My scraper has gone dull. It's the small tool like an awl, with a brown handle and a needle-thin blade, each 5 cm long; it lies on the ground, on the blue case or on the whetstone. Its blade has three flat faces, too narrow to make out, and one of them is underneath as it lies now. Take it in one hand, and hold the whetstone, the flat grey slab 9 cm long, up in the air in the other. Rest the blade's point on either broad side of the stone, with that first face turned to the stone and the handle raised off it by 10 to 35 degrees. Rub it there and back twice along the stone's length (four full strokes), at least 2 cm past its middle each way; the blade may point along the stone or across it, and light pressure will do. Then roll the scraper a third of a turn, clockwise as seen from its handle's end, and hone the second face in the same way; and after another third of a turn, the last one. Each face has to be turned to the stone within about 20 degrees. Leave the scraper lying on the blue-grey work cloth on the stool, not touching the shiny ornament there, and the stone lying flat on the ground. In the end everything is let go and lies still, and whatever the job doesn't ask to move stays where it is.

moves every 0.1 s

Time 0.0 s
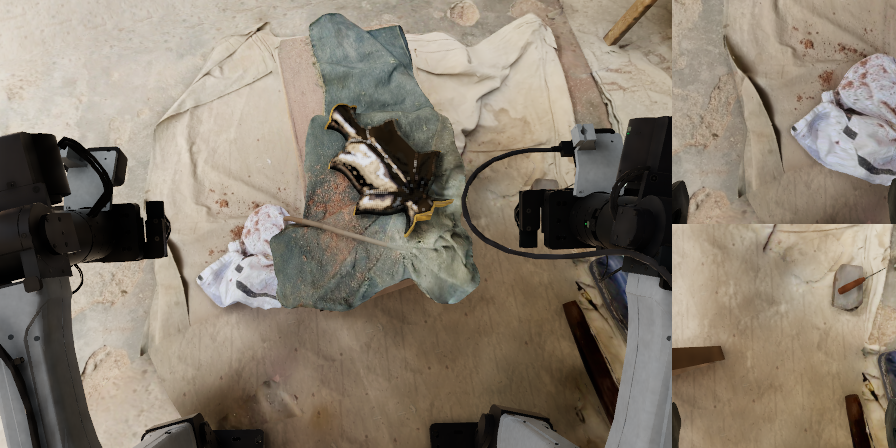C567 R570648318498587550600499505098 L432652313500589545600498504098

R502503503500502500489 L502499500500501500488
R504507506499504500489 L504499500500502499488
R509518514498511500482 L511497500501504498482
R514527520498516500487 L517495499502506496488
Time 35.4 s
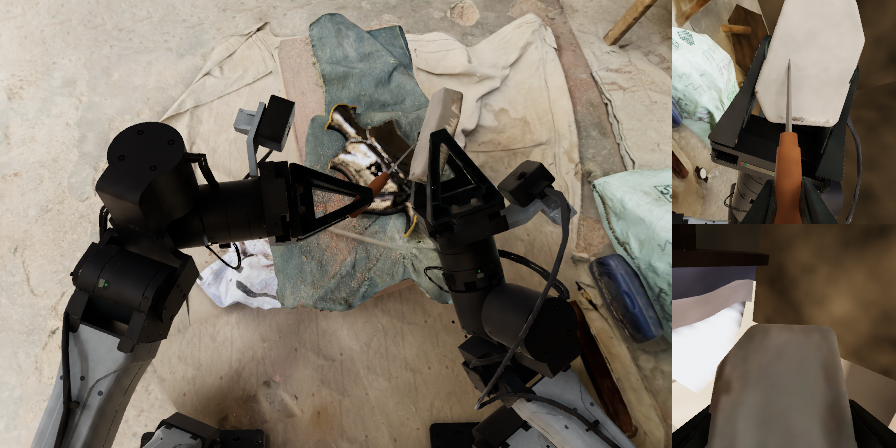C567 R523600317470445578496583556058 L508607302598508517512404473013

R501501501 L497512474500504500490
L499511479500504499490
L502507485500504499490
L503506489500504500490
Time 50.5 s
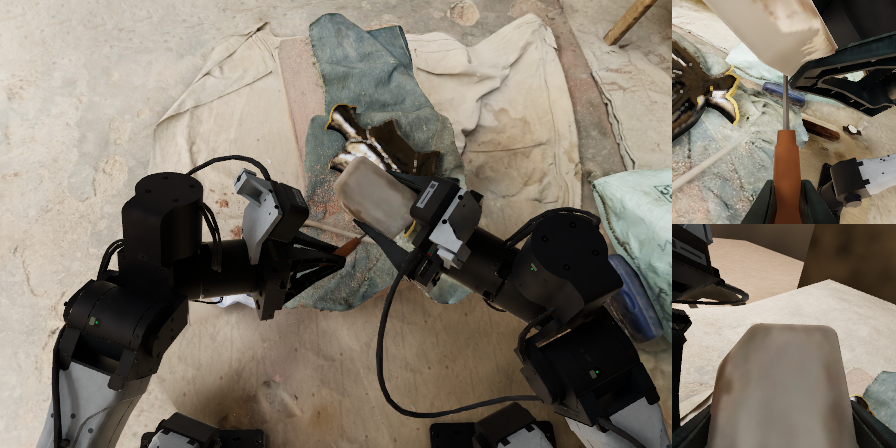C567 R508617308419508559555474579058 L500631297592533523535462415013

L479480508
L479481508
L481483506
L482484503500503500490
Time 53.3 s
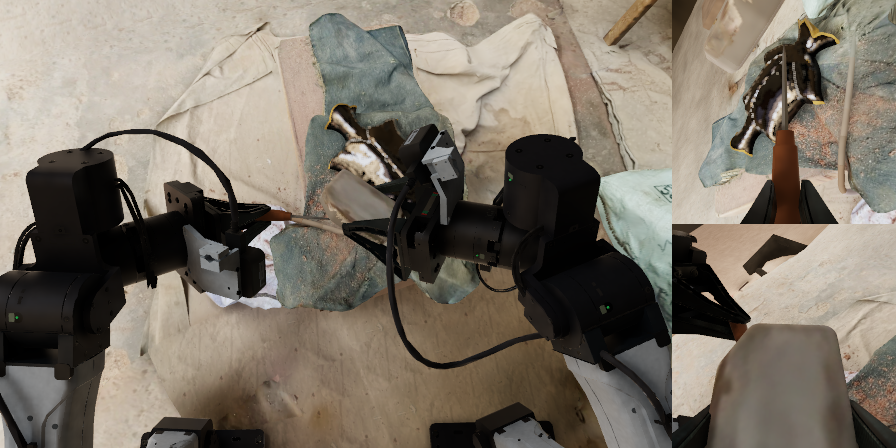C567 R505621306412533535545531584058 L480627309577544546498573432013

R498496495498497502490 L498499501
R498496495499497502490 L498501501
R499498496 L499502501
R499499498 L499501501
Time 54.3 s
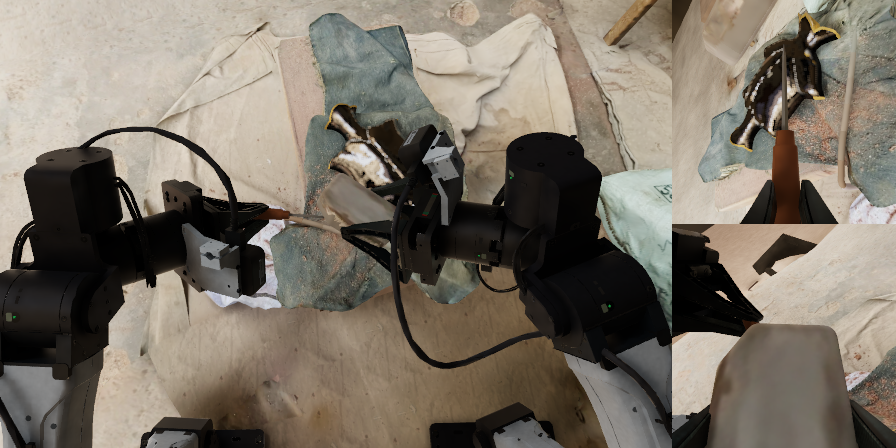C567 R504620305411532532542534584058 L480627309575546547498573431013

L507495507500500498490
L507495507
L506494505
L506494505
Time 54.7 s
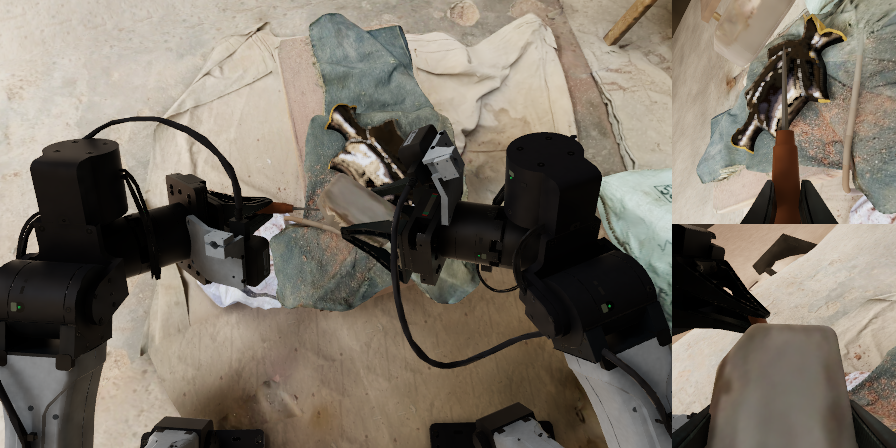C567 R504620305411532532542534584058 L481626311576546546500571430013

L506493504
L505491504503500498490
L504491503503500498490
L504491503502500498490
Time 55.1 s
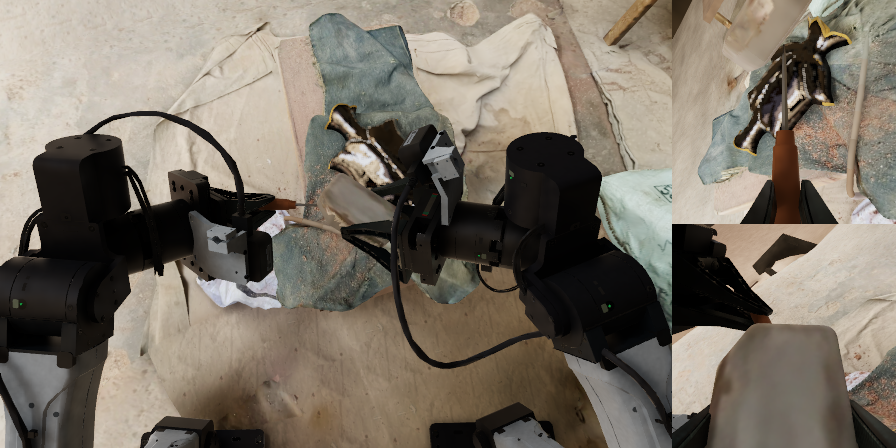C567 R504620305411532532542534584058 L481626311576545547501571430013

L505491503503501498490
L505491503502501498490
L505492503
L506491502502501498490
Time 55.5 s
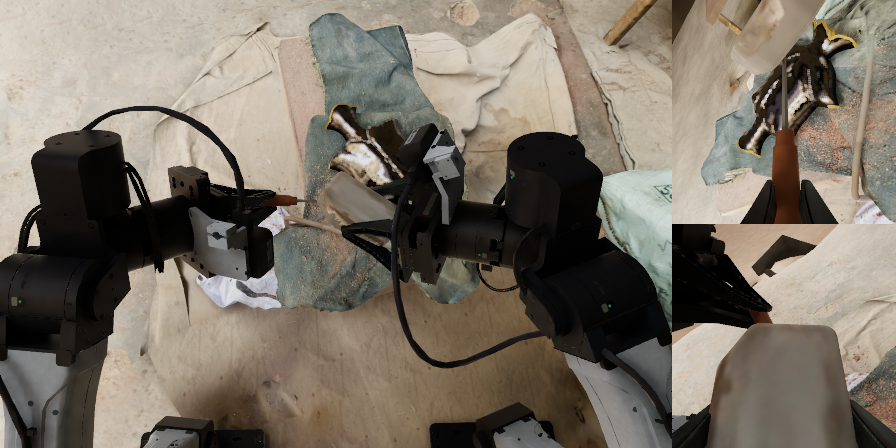C567 R504620305411532532542533584058 L482624312576545547501571430013

L500500500500500500490
L500500500
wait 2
R500500500 L498497501
L496493502
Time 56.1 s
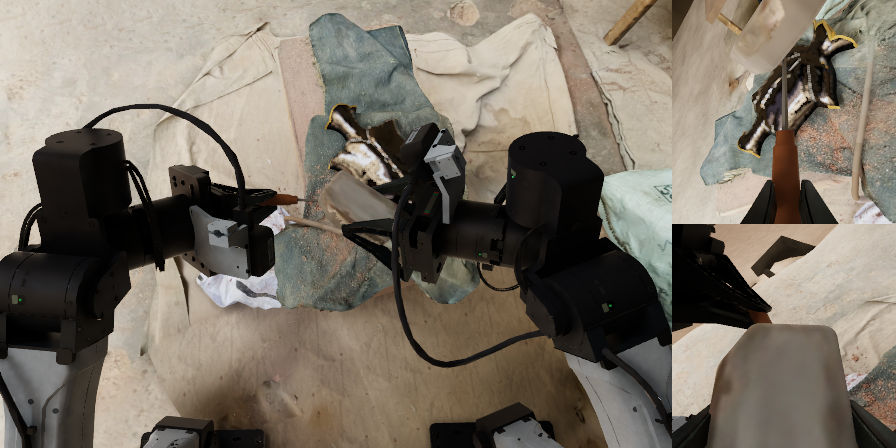C567 R504620305411532533543533584058 L482624312576545547501571429013

L494492503
L494493503
L500496501
L507498498501503498490
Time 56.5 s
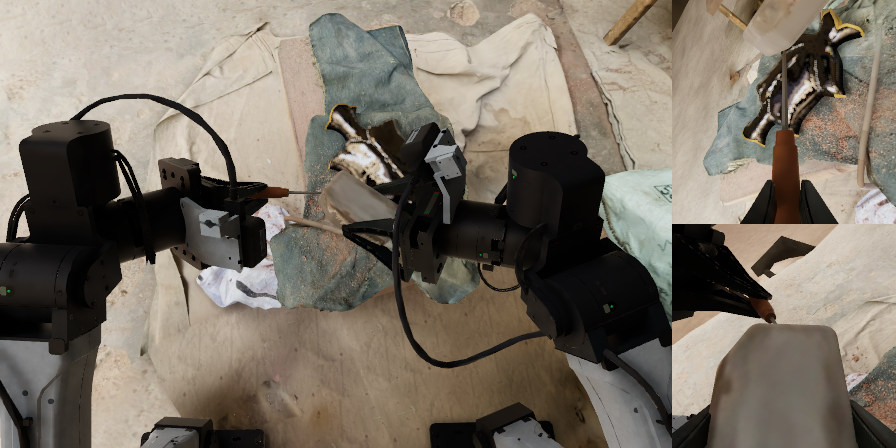C567 R504619305411532533543533584058 L479623313574546548502571429013

L516500495501503498490
L522502493501503498490
L527503489502502498490
L525500487503500498490
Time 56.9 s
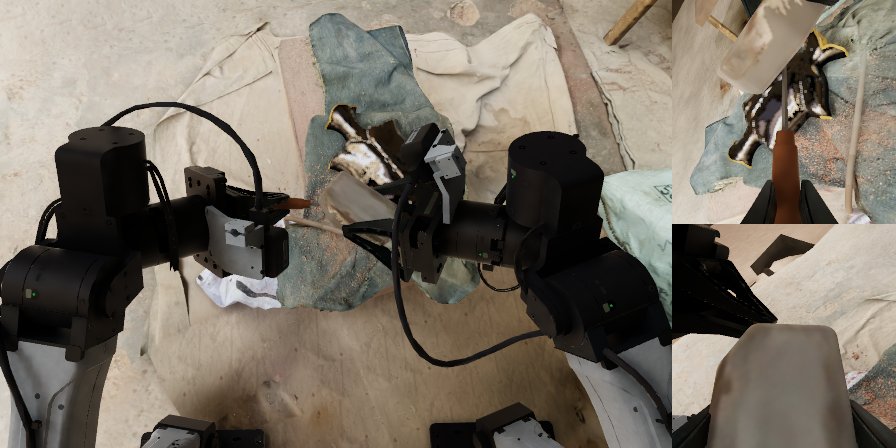C567 R504620305411533532543534584058 L486626310576547544499569428013

L522499488504498498490
L520499491503497498490
L515498495503497498490
L510498498503496498490
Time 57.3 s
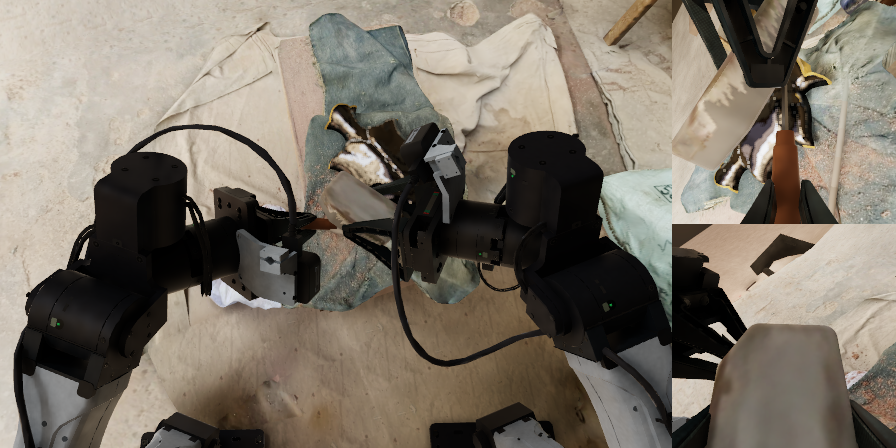C567 R504620305411533532543534584058 L493627306576548544498569428013

L504497501503496498490
L502497502503497498490
L497494502503498498490
L494492500503499498490
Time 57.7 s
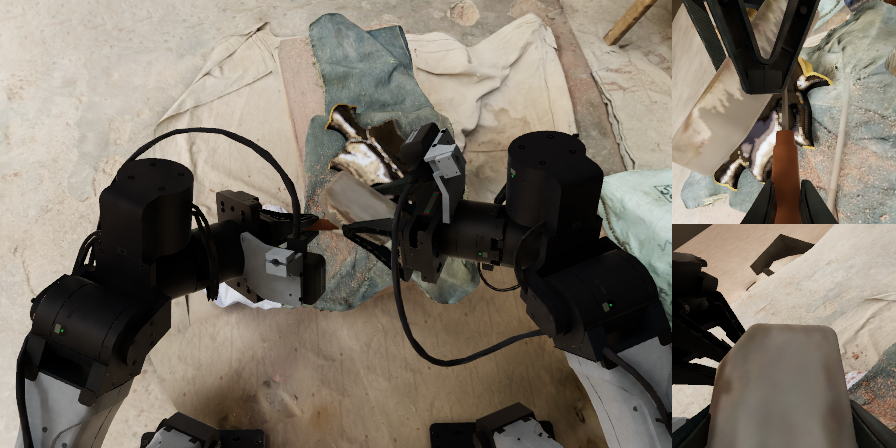C567 R504620305411533532543534584058 L493627306575548545500569428013

L488491503503500498490
L483490506503501498490
L480488507504502499490
L482489508503505499490
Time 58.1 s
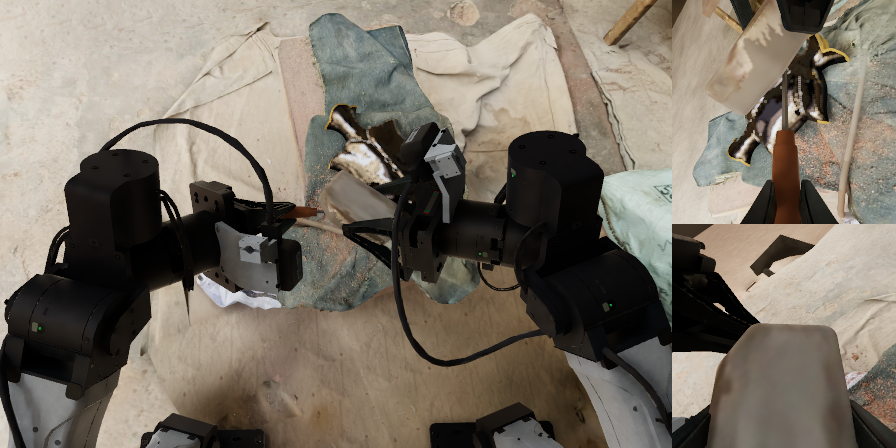C567 R504620305411532533543533584058 L486625309573547550503570429013

L484490508502506499490
L485491507502506498490
L491492503501506498490
L496493500501507498490
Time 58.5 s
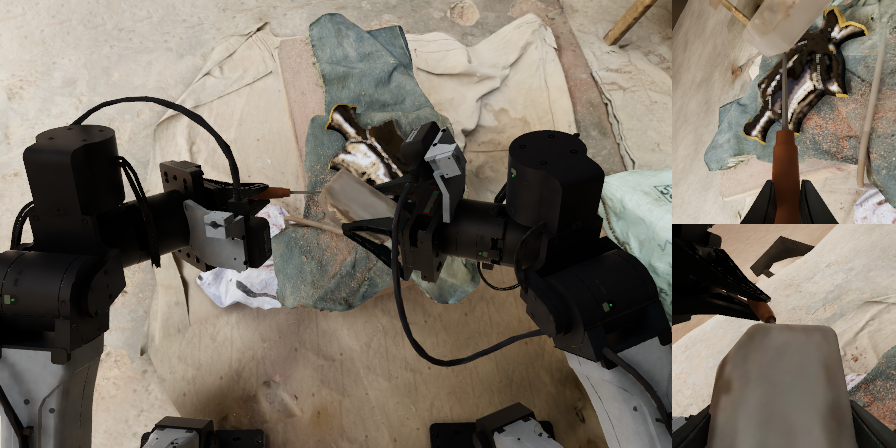C567 R504619305411532533543533584058 L480623313573547550504571429013

L502495497501507498490
L504496496501506498490
L505495496502504498490
L504495496502503498490
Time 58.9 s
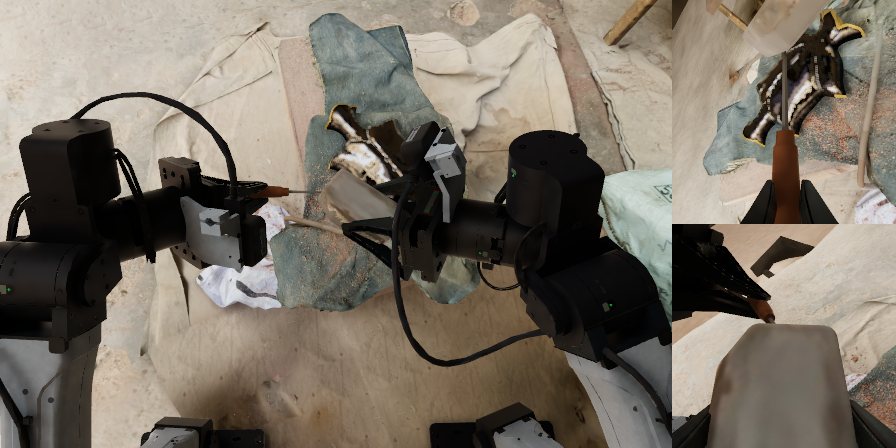C567 R504619305411532533543533584058 L479623314574547548502570429013

L505494497501503497490
L505492498501503497490
L506491498502503497490
R500500500 L500500500500500500490
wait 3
L502497500
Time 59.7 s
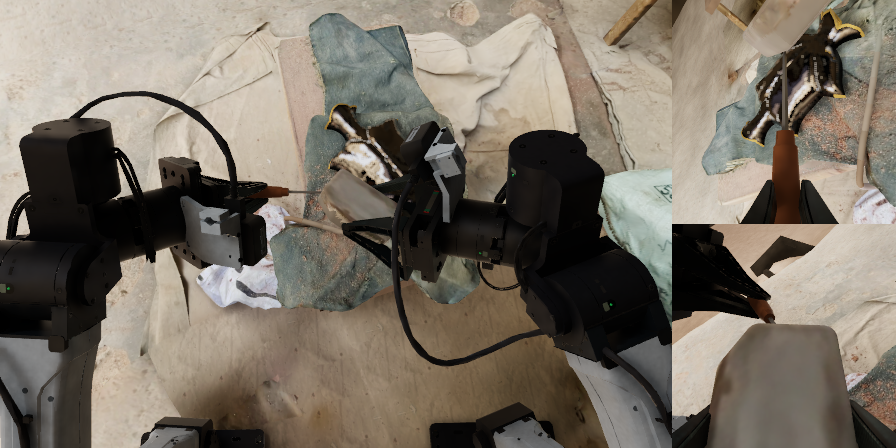C567 R504619305411532533543533584058 L479623314574547548502570429013

L503495501
L505496500
L508497499
L515499495
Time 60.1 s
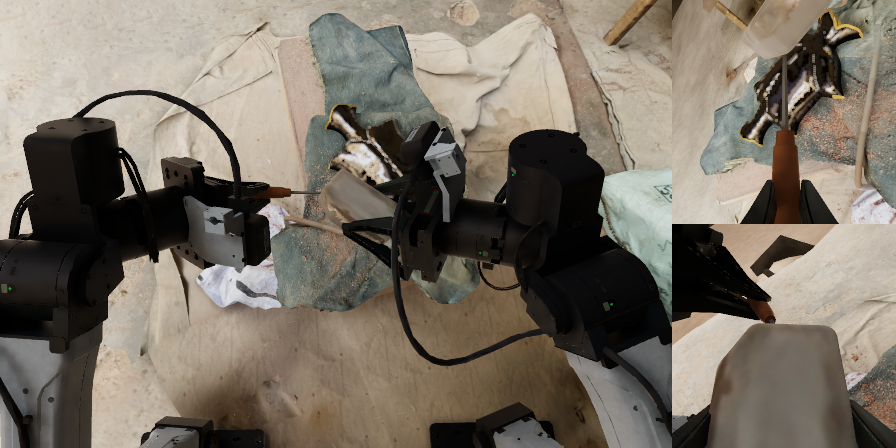C567 R504619305411532533543533584058 L481623313573548548501569428013

L520500492
L525501488
L525500487
L523500489503498498490
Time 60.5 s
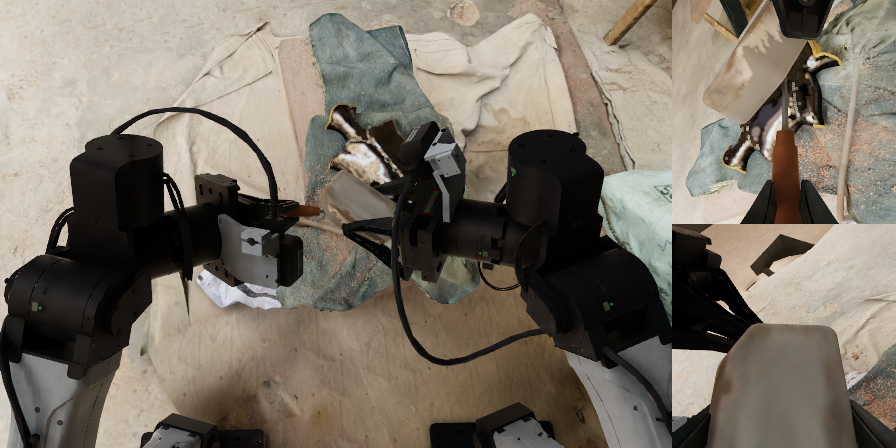C567 R504620305411533532543534584058 L489626308575549544498568427013

L520500492503497498490
L514499496503496498490
L509498498503496498490
L503497501502496498490
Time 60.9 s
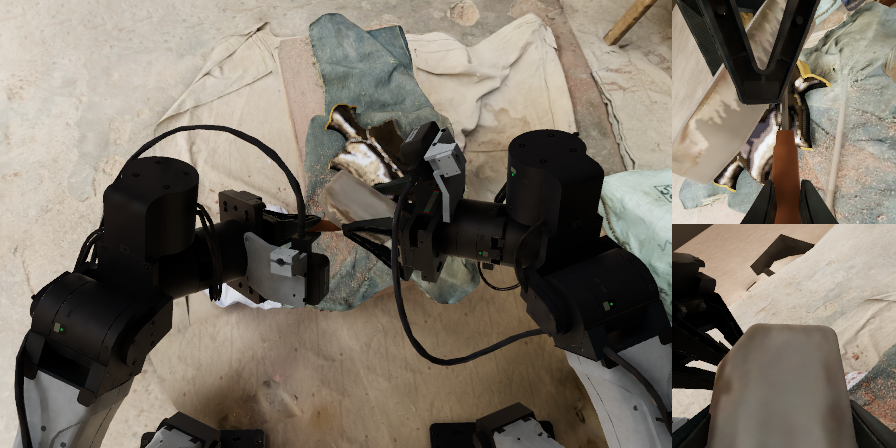C567 R504620305411533532543534584058 L494627305575549545499569427013

L501496502502497499490
L497494502503498499490
L494492500503498499490
L488491503503499499490
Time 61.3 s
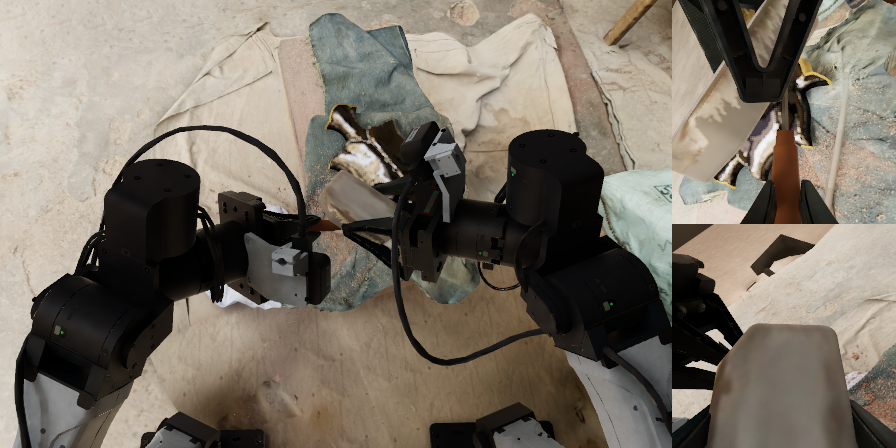C567 R504620305411533532543534584058 L493627305573549547500568427013

L482490506503499499490
L478488509503501498490
L480489509502504498490
L483490509501505499490
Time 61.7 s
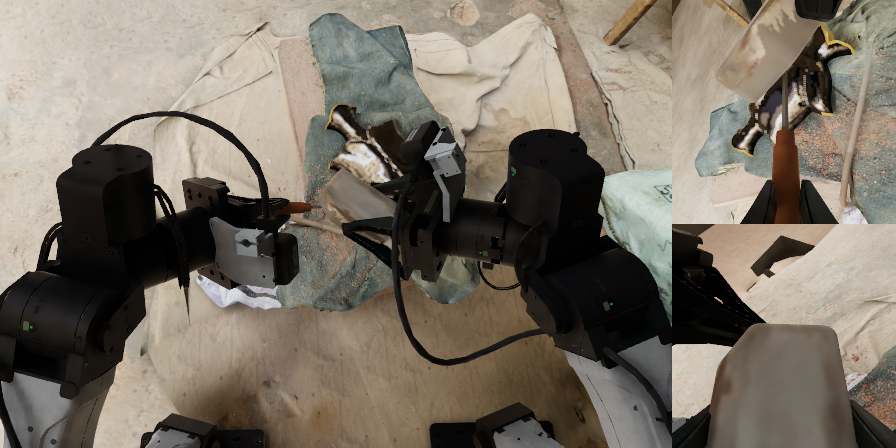C567 R504619305411532533543533584058 L484624310571548551505569428013

L486491507501506499490
L492493502501507499490
L496494500501506498490
L501495498501506498490
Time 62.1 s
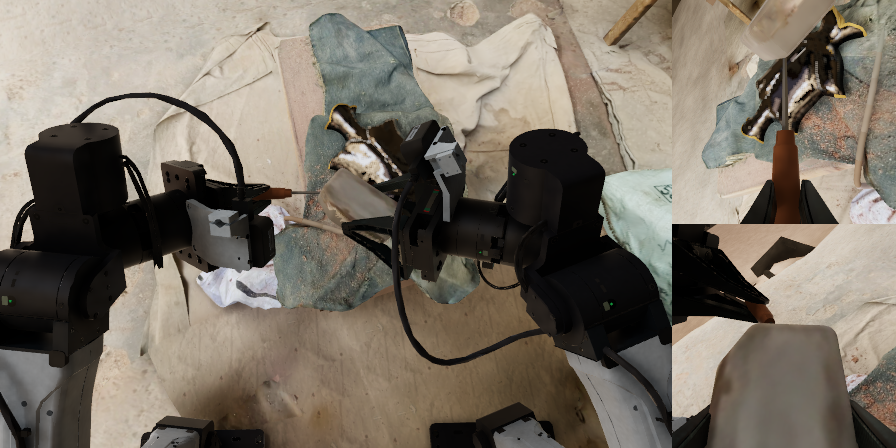C567 R504619306411532533543533584058 L480623313572548550504570428013

L503496497501505498490
L504496497501504498490
L504495497501504498490
L504494498501503498490
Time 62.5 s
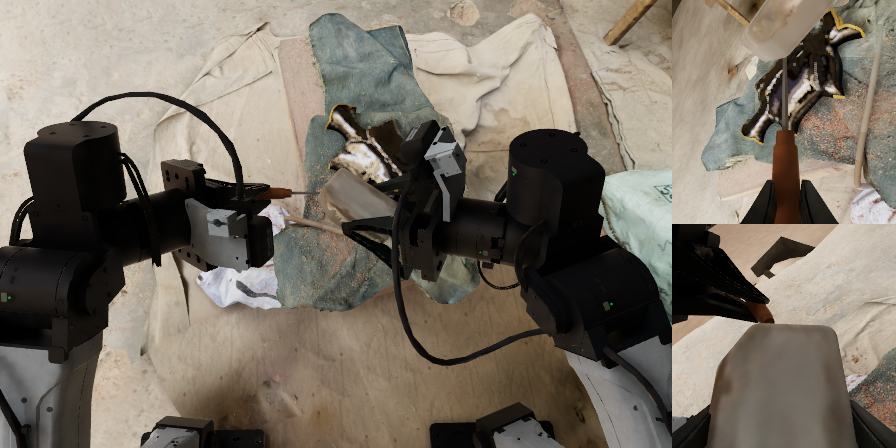C567 R504619306411532533543533584058 L480623313572548550503569428013

L505493498501503497490
L505492498501503497490
L506491498501503497490
R500500500 L500500500500500500490
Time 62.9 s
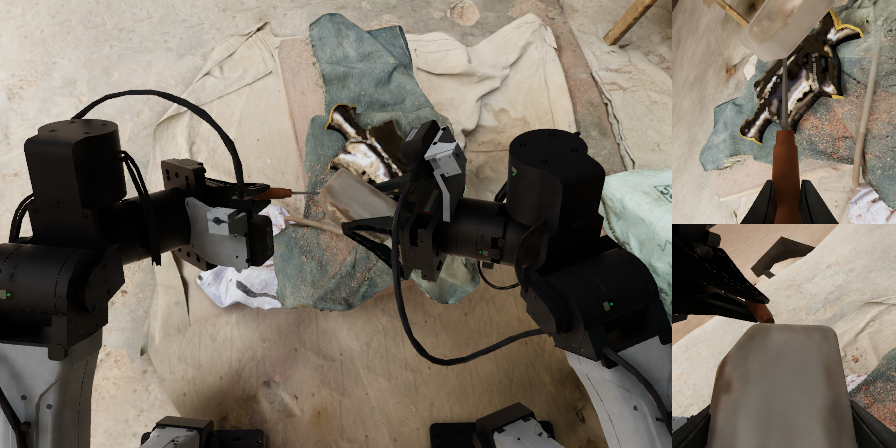C567 R504619306411532533543533584058 L480623313572549549503569427013

hold
hold
hold
R504499502500501500490 L500503499500500500490
R508498503 L499506499
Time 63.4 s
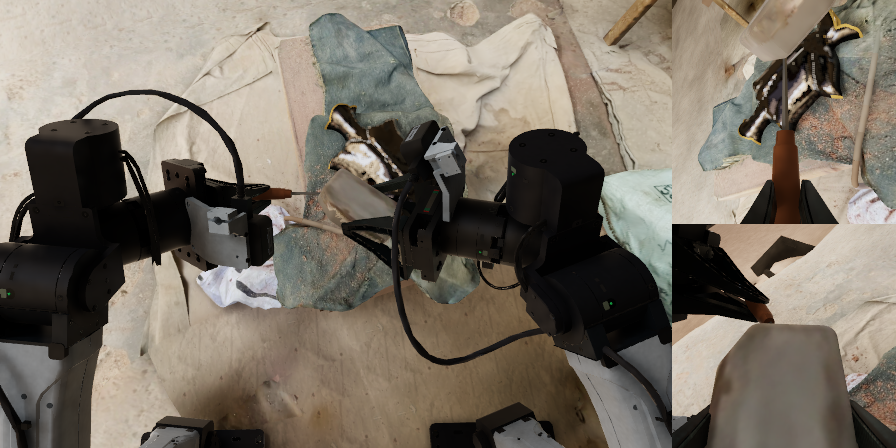C567 R504620305411532532543534584058 L480623313572549549503568427013

R522500509501505500490 L501509498497500500490
R534501514503507500490 L502510497496500500490
R550505519505511500490 L505511497493500499490
R558511520506512499490 L507514496489500499490
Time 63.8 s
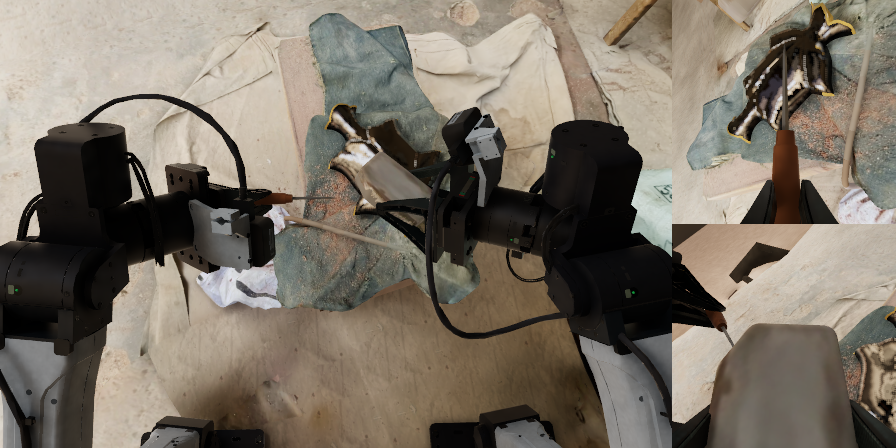C567 R517621313416533543553534577058 L481626312572551547503566425013

R563518521507512499490 L510515494487500500490
R563521521507511499490 L511517494484500500490
R561524521508509499490 L511519495482499501490
R559526522509508498490 L509519495482498501490
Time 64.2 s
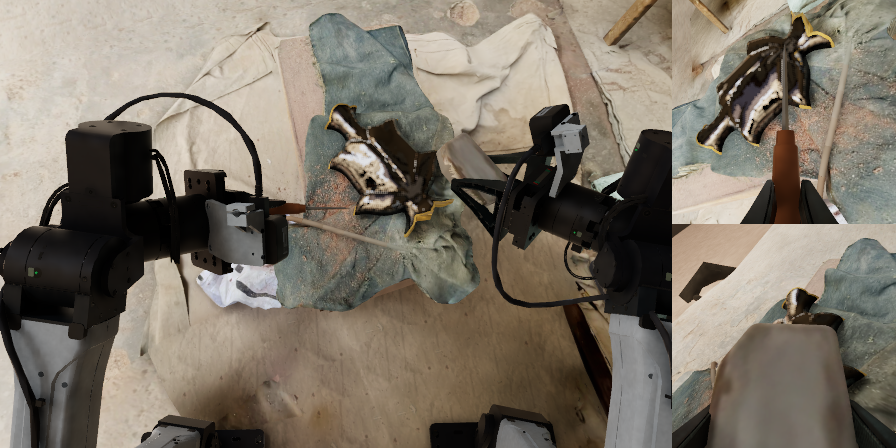C567 R540629322427532560568531566058 L484630311574556539502555416013

R555535525508506497490 L509518494483497501490
R554541527508505496490 L508518493484497501490
R547549525507503494490 L508520493484497502490
R542554523507502492490 L507523494483497502490
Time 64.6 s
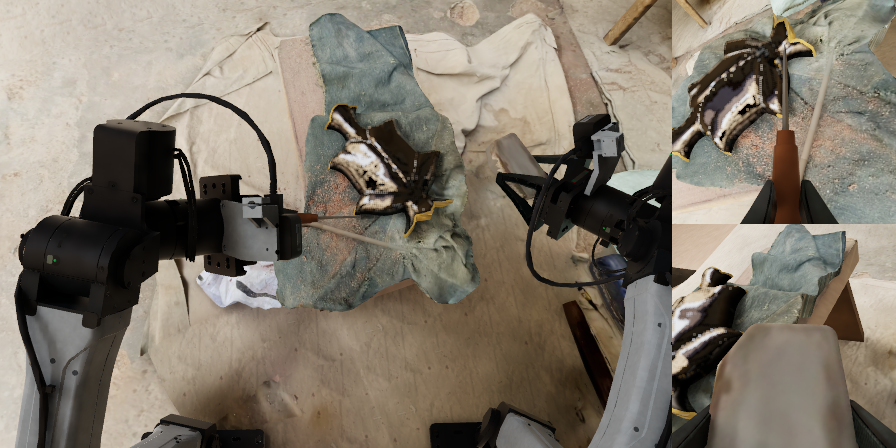C567 R557644332434534567575529559058 L487633309574559532504544410013

R533560519506500490490 L507526495482498503490
R528565518506499489490 L507526495482498503490
R525569516504498487490 L508524494482498503490
R525572514503499485490 L508524493482498503490
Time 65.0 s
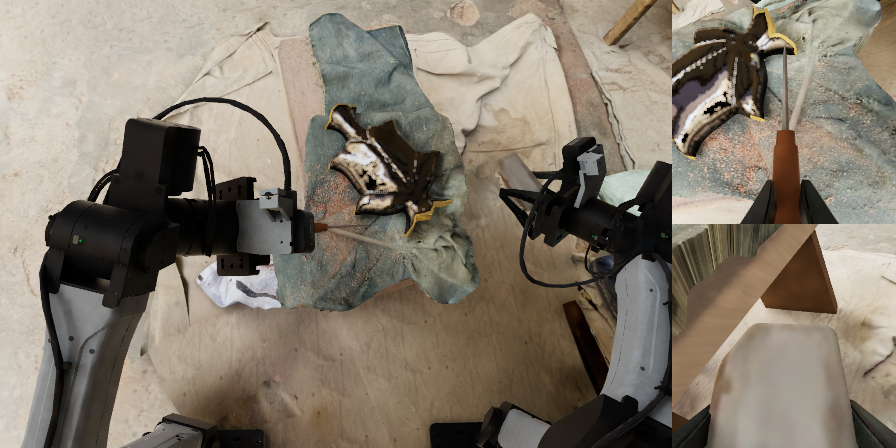C567 R565667337436539566577525559058 L490638308574563524504531405013

R527574514503500484490 L509522493482498503490
R528575512502501484490 L509522493482498504490
R529574513502501484490 L509521493482498504490
R531573514502501483490 L509520492482498504490
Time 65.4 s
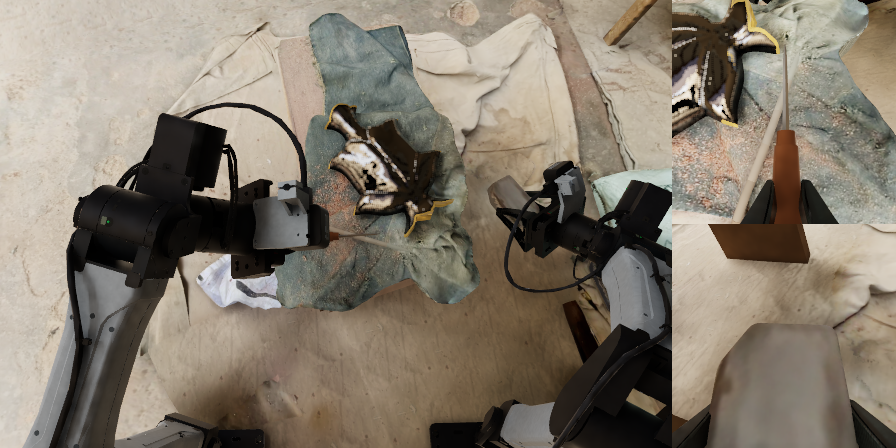C567 R571691341441548565579517559058 L493643306573567515505517402013

R529565514503501484490 L508518493483498504490
R527559513503501485490 L507517493485498503490
R523547511503501488490 L505515494487498503490
R520539509503500490490 L504514494490499502490
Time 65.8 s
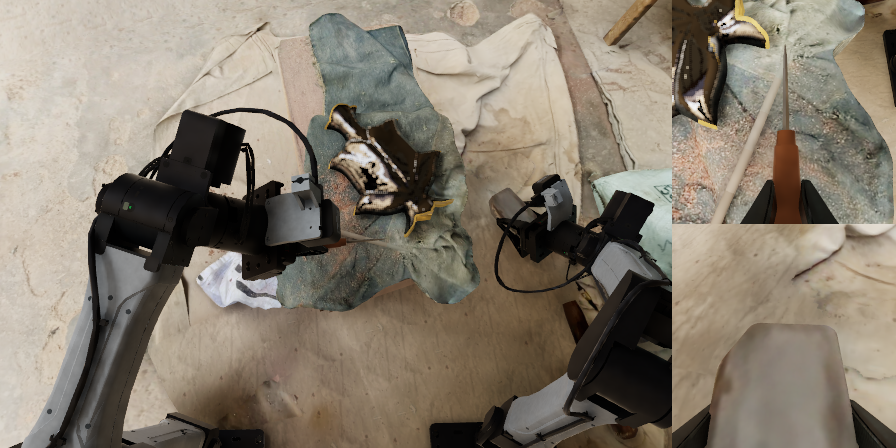C567 R578710345447554565581508558058 L495646306572569509506507400013

R514527505503500493490 L503515494491499502490
R510519502502500495490 L502516494492500502490
R506510500502500496490 L502512495494500502490
R504506498 L502508496496500501490
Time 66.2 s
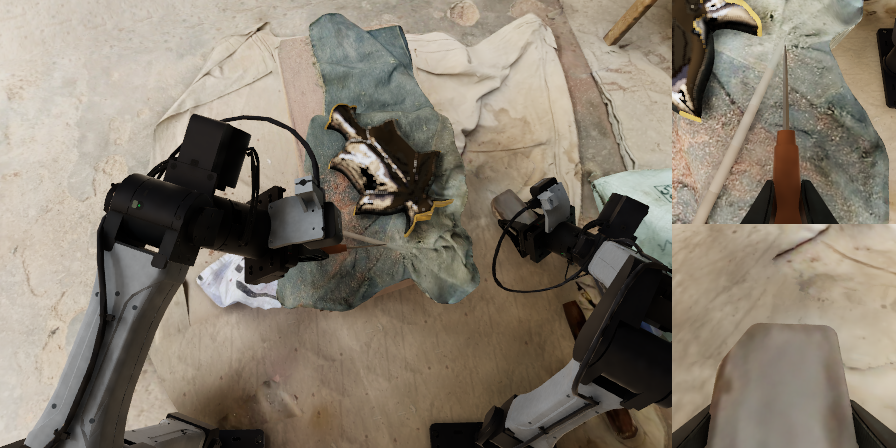C567 R580715347450555567581503559058 L495649305571570506507502400013

R503506496 L502505497497501501490
R502506495 L502505497
R501507495 L502504497
R501507495 L502504497
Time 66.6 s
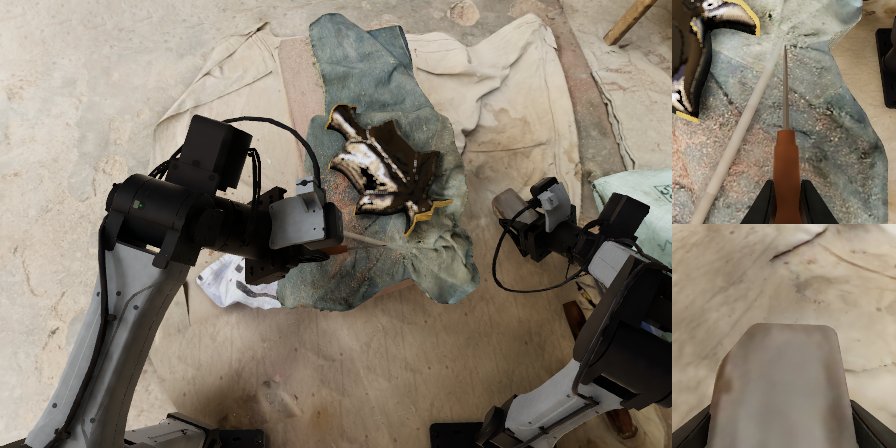C567 R581715347450555567581501559058 L496649304571570506507501400013

R501507495 L502504498
R500505496 L501504499
R500502497 L500504499
L500503499
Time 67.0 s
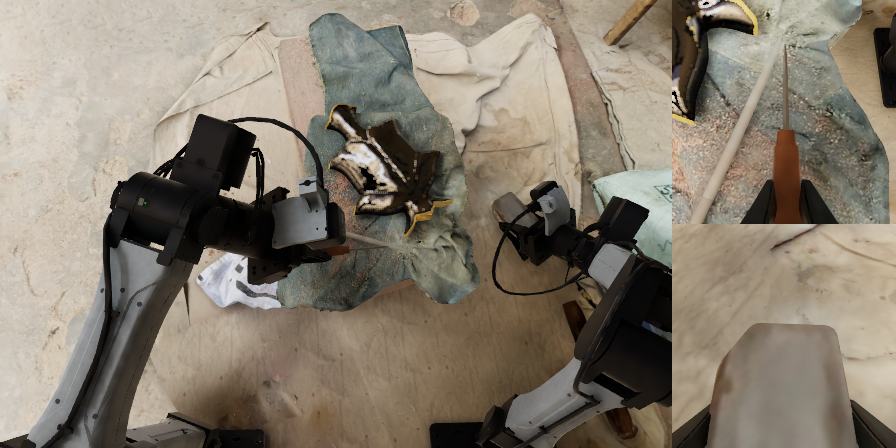C567 R581716346450556567581502559058 L496650304571570505506500400013

L499501498
hold
hold
hold
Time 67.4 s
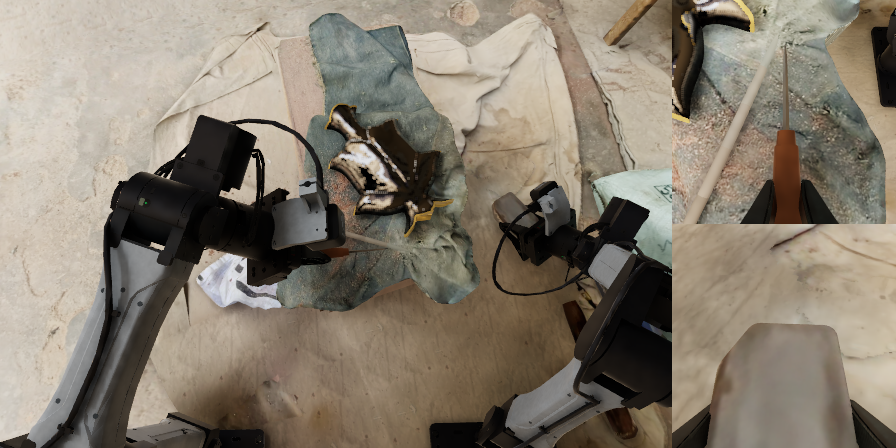C567 R581716346450556567581502559058 L496650304571571504506499400013

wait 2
R499502500 L500502500
R499505500 L500505500
R500508500 L500508500
R500509501 L501507501
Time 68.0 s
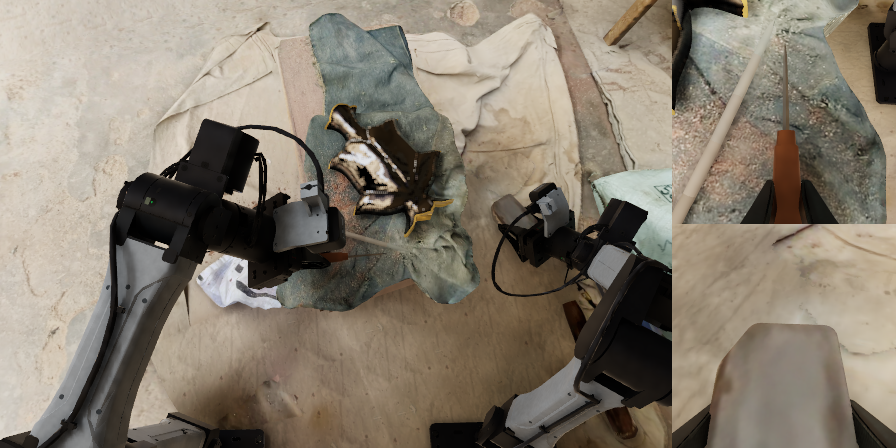C567 R581718346450556566581503559058 L496654303570572502506496400013

R501510502 L501504503503500498490
R501510502 L501502503505500498490
R501509502 L501500502505500498490
R501509502 L501500501505500497490
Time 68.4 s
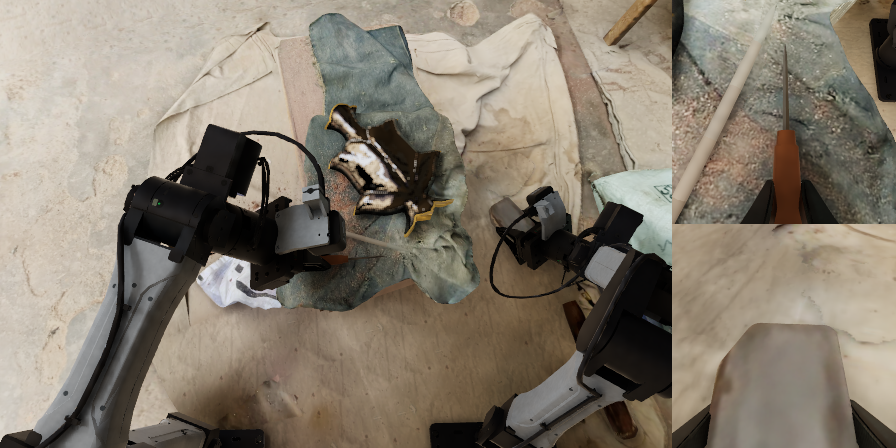C567 R580721345450556566581503559058 L496656304570572502506496400013

R501509502 L501502501505500498490
R500500500500500500490 L500500500500500500490
R500500500 L500500500500500500490
hold
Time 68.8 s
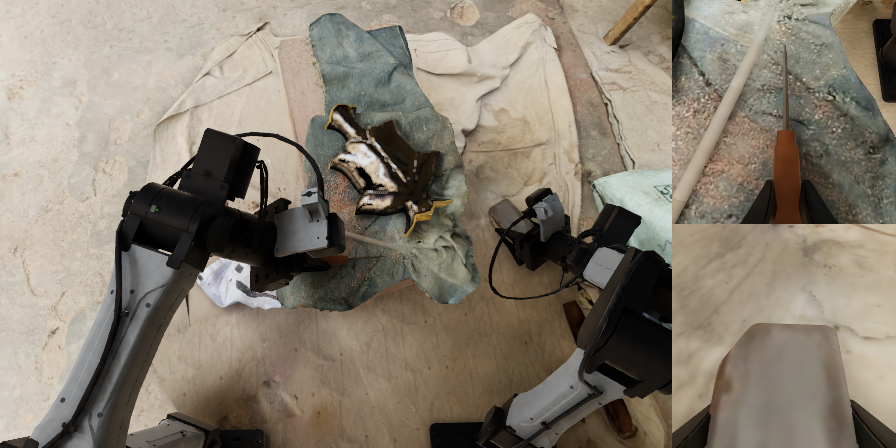C567 R580722345450556566581503559058 L496656304570571503506498400013

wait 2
R500503500
R500506501
R500509501
R501511501
R500500500
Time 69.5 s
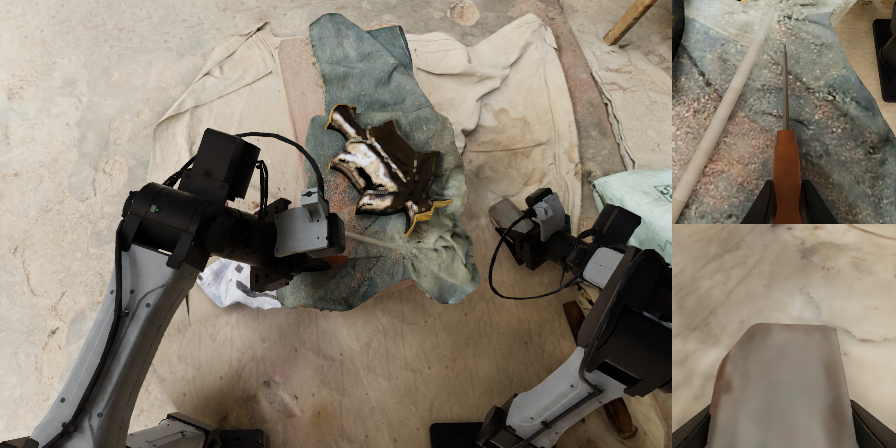C567 R581722346450555567581502559058 L496656304570571503506498400013

R500500500500500500490
hold
hold
R500501499499500500528 L500500500500500500514
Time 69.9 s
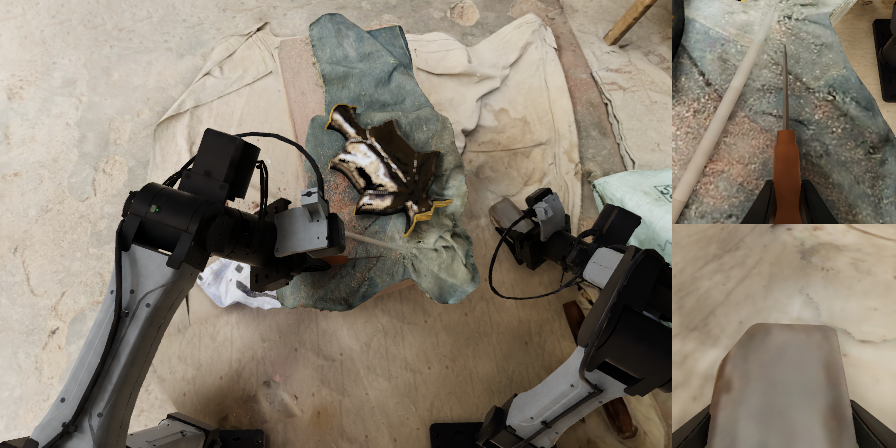C567 R581722346450555567581502559059 L496656303570571503506498400014

R500501499499500500528 L500500500500500500507
R500501499499500500524 L500500500500500500505
L500501503
L499501503
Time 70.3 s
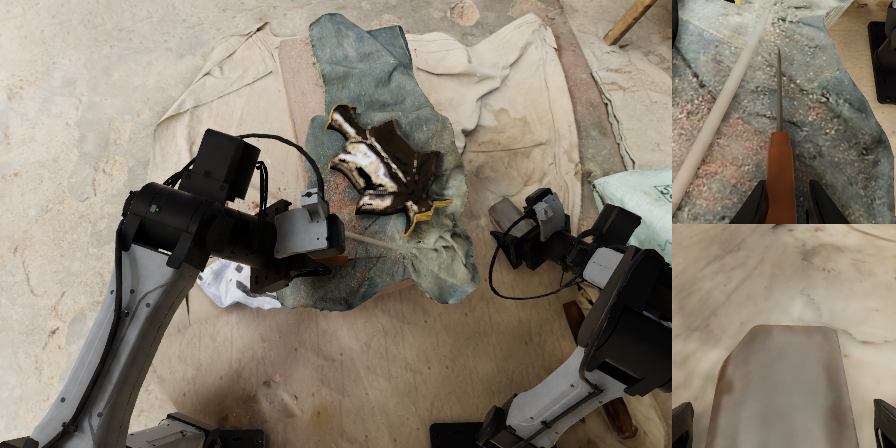C567 R581722346450555567580502559084 L496656303571570502506496400020

L499501503
L499501503
L499500503501499501510
L500500503501499501510
L499501503501500501506
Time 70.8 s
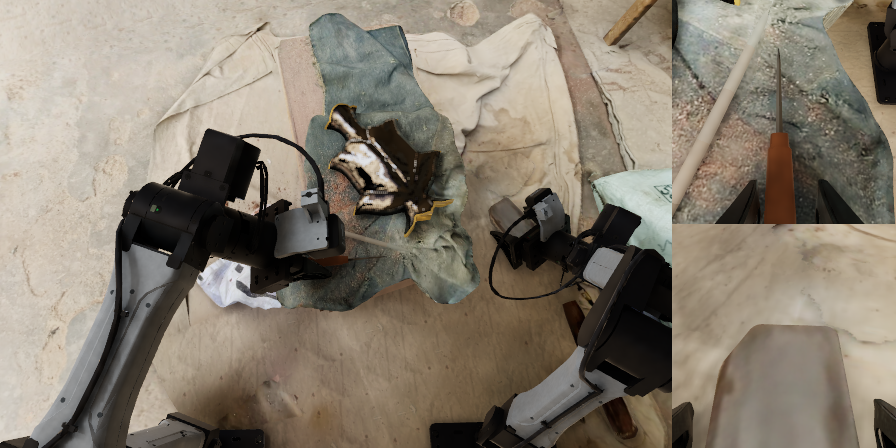C567 R581722346450555567580502559084 L496656303571570502506496400029

L499501503
L499501503
L499500503
R502497499 L498497502502499500500
R503493497 L497493502502500499500
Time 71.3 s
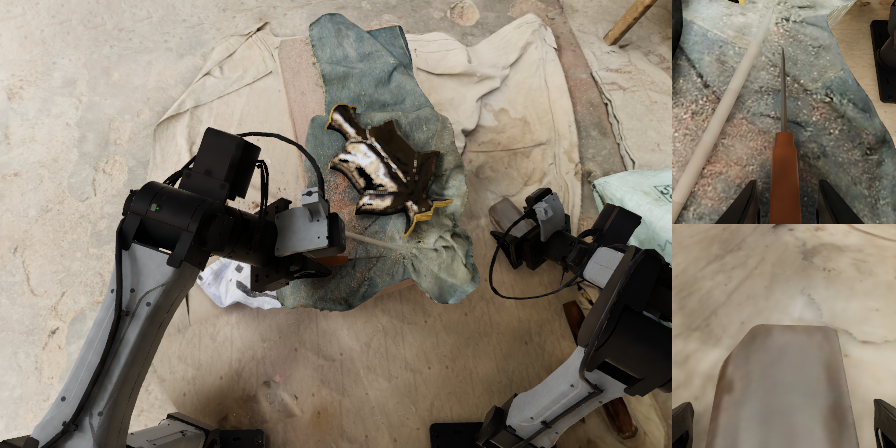C567 R581722346449555566580502559084 L496656303570571502506497400029

R505485494 L494485500505500496500
R507478491 L491476499507500493500
R508469489 L489466497510501489500
R508463489503499499500 L488456493513502485500
